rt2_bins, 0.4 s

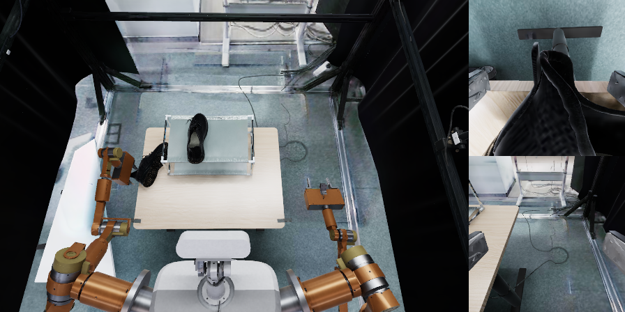R 423 -454 207, 93 0 -37, 1 -100 2, 84. L 507 499 23, -8 -19 -98, 100 -5 -7, 83. Camera 56 -38 1414, 38 -1 -92, -1 -100 1

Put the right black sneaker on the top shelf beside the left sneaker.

0 128 128 128 128 128 128 1 126 127 125 128 128 129 20
